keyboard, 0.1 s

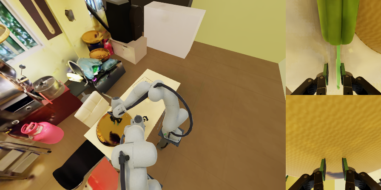R -306 1125 390, -13 90 -41, 96 2 -26, 38. L -33 1159 394, 2 98 20, -77 -11 63, 28. Camera 1184, 0 82 57, 100 0 0

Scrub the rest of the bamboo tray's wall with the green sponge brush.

R> x1 L> x1
